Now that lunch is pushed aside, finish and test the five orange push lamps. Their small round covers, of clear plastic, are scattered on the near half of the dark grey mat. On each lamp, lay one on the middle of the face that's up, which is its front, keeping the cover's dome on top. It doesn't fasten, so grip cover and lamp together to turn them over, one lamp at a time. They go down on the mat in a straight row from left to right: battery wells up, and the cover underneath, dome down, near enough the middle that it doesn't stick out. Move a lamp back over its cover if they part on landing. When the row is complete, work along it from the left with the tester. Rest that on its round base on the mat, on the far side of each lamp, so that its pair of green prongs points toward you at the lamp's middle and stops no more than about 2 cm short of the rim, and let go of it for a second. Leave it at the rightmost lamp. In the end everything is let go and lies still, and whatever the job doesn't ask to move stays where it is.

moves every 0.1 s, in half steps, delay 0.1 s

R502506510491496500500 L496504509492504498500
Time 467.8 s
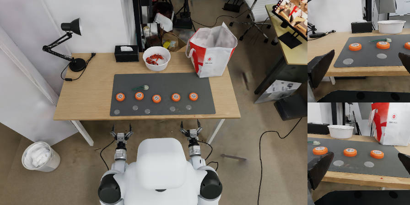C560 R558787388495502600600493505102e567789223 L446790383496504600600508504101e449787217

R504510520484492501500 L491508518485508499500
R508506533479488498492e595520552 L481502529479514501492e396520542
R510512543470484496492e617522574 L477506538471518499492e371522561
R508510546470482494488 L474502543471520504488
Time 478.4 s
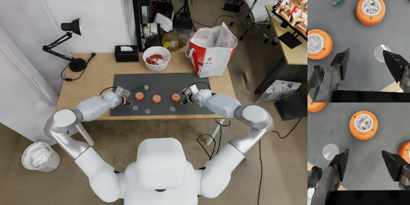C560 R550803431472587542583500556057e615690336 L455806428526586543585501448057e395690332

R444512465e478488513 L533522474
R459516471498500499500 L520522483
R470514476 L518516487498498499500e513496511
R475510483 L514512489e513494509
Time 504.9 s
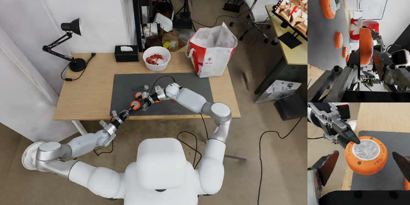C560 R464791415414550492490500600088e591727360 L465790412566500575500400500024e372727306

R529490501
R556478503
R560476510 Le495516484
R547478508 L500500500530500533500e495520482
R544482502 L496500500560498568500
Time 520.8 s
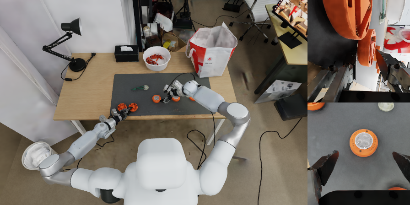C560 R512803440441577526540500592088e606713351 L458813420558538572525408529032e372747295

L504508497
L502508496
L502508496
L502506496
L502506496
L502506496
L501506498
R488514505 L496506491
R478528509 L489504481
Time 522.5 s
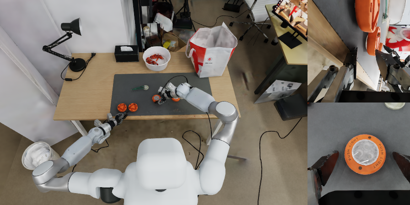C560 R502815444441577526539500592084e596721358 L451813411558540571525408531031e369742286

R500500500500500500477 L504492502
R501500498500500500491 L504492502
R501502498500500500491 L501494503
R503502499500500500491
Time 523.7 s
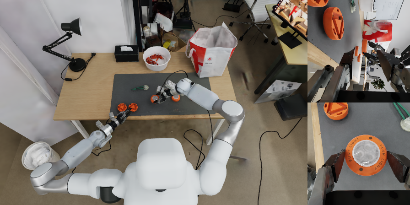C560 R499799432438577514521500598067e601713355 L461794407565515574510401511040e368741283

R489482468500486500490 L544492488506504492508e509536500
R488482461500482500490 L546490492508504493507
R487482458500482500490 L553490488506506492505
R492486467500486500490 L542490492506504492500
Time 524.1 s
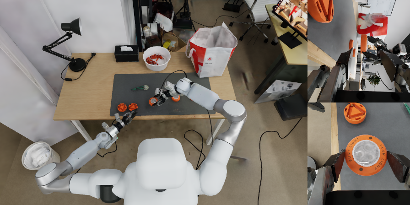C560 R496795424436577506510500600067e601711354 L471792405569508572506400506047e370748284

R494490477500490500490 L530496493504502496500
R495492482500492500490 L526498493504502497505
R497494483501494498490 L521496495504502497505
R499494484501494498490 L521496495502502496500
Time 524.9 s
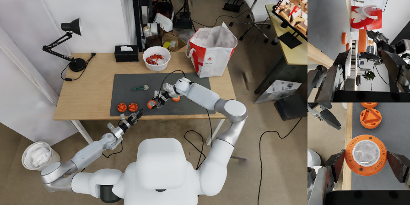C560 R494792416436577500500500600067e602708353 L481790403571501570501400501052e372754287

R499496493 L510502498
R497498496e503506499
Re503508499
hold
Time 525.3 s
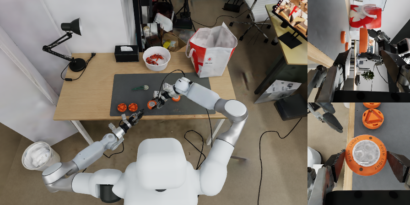C560 R493791415436577499497499600067e602708353 L482790403571500570500400500052e373756287

hold
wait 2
L520498514
L537498529
L542494541
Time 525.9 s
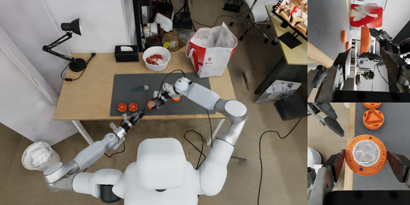C560 R493791415436577499497500600067e602709353 L487790405572500570500400501052e375759289

L539496544
L531496537
L523496529
L509500518502498501465
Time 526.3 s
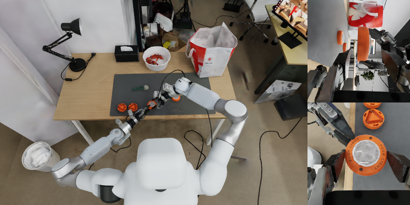C560 R493791415436577499497500600067e602709353 L494789412572500570500400500052e379765295

L501502507502500501465
L496504503500500500475
L498498504500500500492
L498498504500500500494
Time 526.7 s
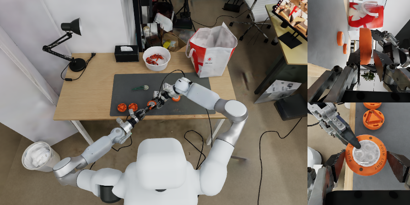C560 R493791415436577498497500600067e602709353 L494790412572500570500400500024e380766296

L498498504500498500494
L497498501500498500494
R500502500500500500522 L497498501500500500504
R501502498500500500522
R500502500500500500518
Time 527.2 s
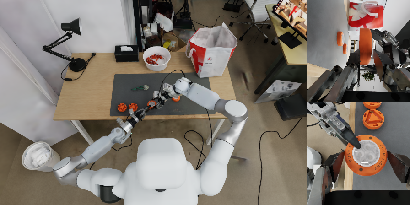C560 R493791415436577499497500600077e602709353 L494789413572500570500400500024e380766296

R500500500500500500505
hold
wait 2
R526482502
R550466503
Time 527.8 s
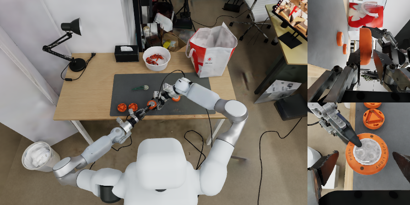C560 R495791414436577498497500600088e603708352 L494789413572500570500400500024e380765296

R552462508
R552474512502504501500 L500500500528500525500
R560482519502508501500 L500500500553500551500
R556486521500510500500 L500502500545498545500e502500501
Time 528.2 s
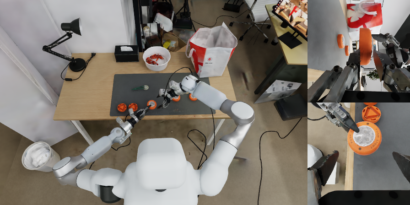C560 R505786416436577500499500600088e608706349 L494789413572500570513402486024e380765296

R552494526500512500500e527514482 L502500501545498545500e502502501
R556500535500514500500e527520482 L503500499554500554500
R553504533499514502500 L504498500547500546500
R551504532499516502500 L499500502547500546500
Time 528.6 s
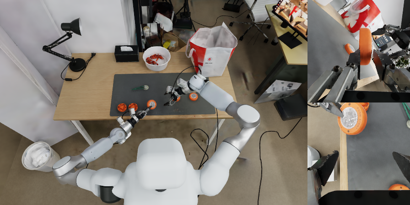C560 R516785422437577505508500600088e614708345 L494789413572500570546424453024e380764297

R556504535500516500500 L500502500554500554500
R553504533502514501500 L499502502547498546500
R553506533500514500500 L499500502547500546500e501500503
R558508536499516502500 L500500500554500554500e500500500
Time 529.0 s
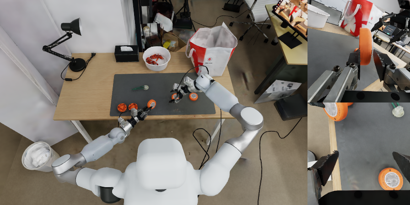C560 R528787429437577512519499598088e617710342 L495789412572500569567473431024e379762299

R553506533499516502500e515518487 L497498505548498544500
R552518530500516500500 L499498502548498544500
R549528531500514500500 L499500502556498554500
R545528527500512500500 L500498500545500545500
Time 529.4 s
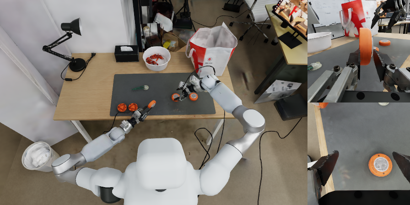C560 R537789435439577518528500596088e619713340 L494790413571500570569519430024e379761299

R541538525500512500500 L502496501546500543500
R539548524499512502500 L502496501556500553500
R538548519499510502500 L500498500547500546500
R534540517500508500500 L499498502553498551500e500502496
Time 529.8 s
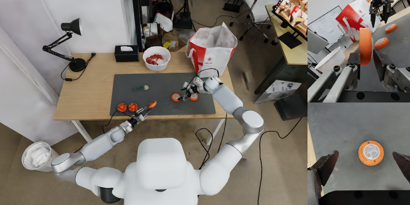C560 R545797440440577523535500594088e620716340 L494789412572500570553565446024e379760300

R529536519500508500500 L500496500568498565500e500502496
R517522511e502522501 L503494499573500570500
R503508504e503516499 L505494498574502570500
R496494503 L485512508533498550500
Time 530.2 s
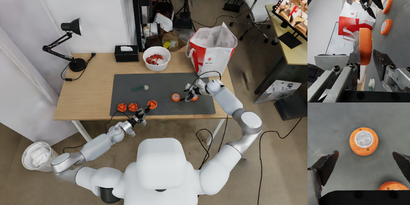C560 R550804442441577525539500592088e620720340 L494790413571500570511599489024e378759300

L467532517490494529500
L461532521478492522500
L462528522479492521500
L462530522479492521500
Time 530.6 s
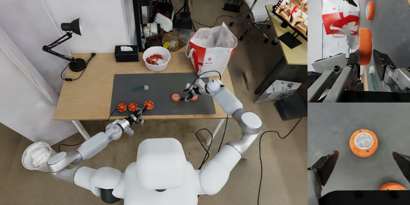C560 R550803443441577525539500592088e620720340 L487798416566520572487598485024e376754301

L464530522479492521500
L479512514488496512500
L491514509496498504500e504510502
L493530505496498504500e506518501
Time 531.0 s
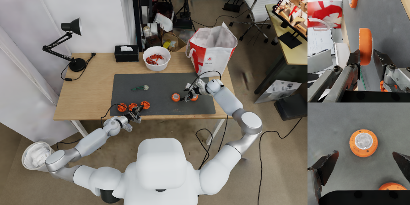C560 R550803443441577525539500592088e620720340 L480803420559536572476593472024e376752302

L496532503494500504500
L502522501
L504520502
L507520499
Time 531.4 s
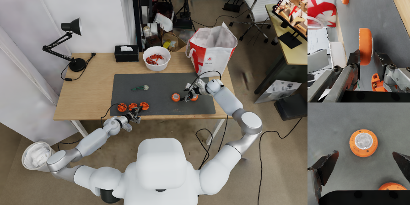C560 R550803443441577525539500592088e620720340 L479809421558539571475592470024e376754302

L506518496
L506514496
L506514496
L508514497501500498514
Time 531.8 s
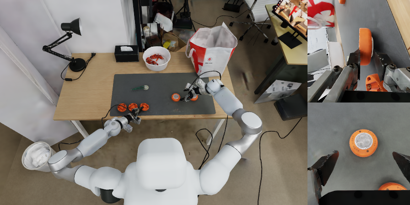C560 R550803443441577525539500592088e620720340 L479811421558539571475592470024e377755303

L506520496500500500509
L506514496500502500506
L504508497
L504508497
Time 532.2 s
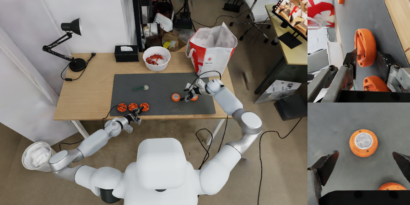C560 R550803443441577525539500592088e620721340 L479813421558539572475592471032e377756303

L504508497
L504508496
L504508496
L504508496
L504508497
L504508497
L503508495
R488514505 L497506487
R478528509 L490506479
R466536510 L483506471
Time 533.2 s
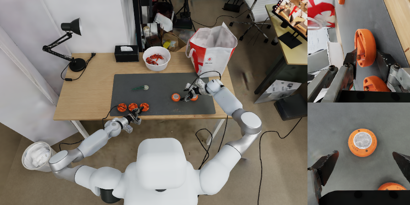C560 R549805443441577526540499592088e620721341 L479813420558538572475592471032e377755302

R466534510 L481504471
R468534511 L475498461
R468534511 L468494453
R472528511 L480494468
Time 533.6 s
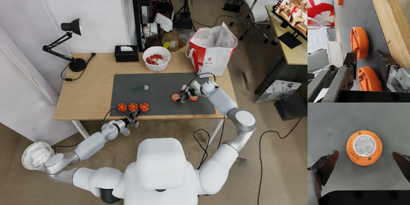C560 R544812445441577525539500592088e616725345 L474813414558539571475592470032e374752297

R478520509 L499494488
R488510505501500503469 L506494496
R492502503501500503469 L505494498
R496500500500500500477 L505494498
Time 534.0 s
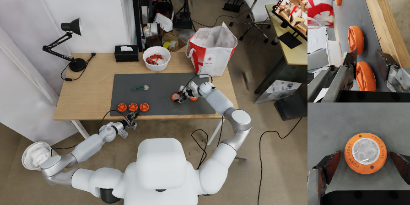C560 R541816446441577525539500592074e613727347 L472813412558539571475592470032e372749294

R496498500500500500491 L505494498
R496496500500500500491 L503496499
R496496500500500500491
R492474494500498500490 L499474497505500494500
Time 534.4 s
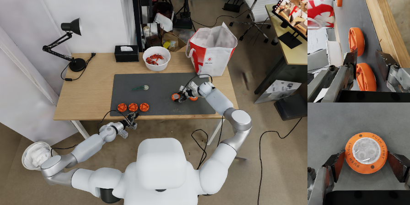C560 R540816446441577525539500592068e613727347 L472813412558539571475592470032e372749294

R490452488500496500490 L496452496512500490500
R481426471502490501490 L505428489518500487500
R474416454502484501490e529474474 L519414485522504482500
R467436441500480500490e525484477 L546438485517508484507
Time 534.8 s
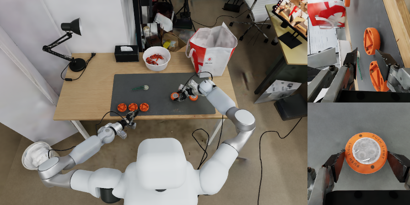C560 R538806442440577522535500594068e616723345 L473801410562527574483596479032e371747292

R462458441502480501490 L560472487512508490507
R464472437500480500490 L571484488509510491505
R466472438500480500490 L571490488508510493507e520546514
R466474438500480500490 L570490490508510493506e523550516
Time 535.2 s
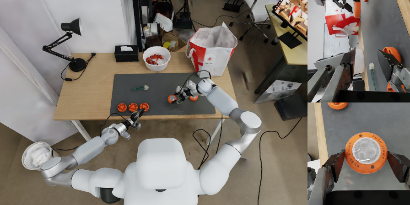C560 R530796429437577513520500598068e619719341 L487794407569514571489599490040e374752294

R467476437500480500490 L567492491507508490500
R476480450500484500490 L561490494507508490507
R483486467500490500490e508504493 L556494494505506494506
R489492477501492498490e507508495 L547496495504506496500
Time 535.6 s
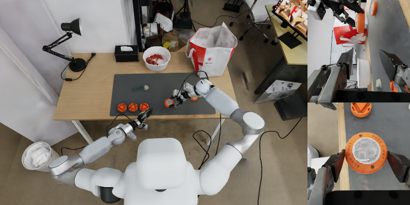C560 R525793419436577506510500600068e621718340 L498792406573507568495600495046e377760297

R488492479500494500490 L539496497504506496500
R492494485 L527498500504504497500
R497498492 L521498499504502497500
L518498500
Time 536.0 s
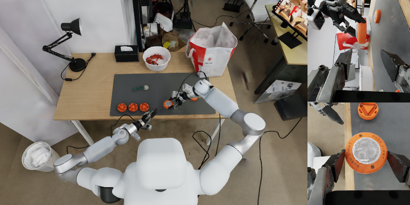C560 R523792416436577504506500600068e621718339 L506791405576503565497600498049e380764300

L518500500501502498500
L516500499501502498500
L515500501503502499500
L515498501504502497500
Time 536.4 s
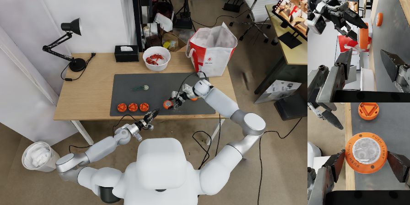C560 R523792416436577504506500600068e622718339 L509790404577501564499600499049e382765301

L513498500
L509502500
L504502502
hold
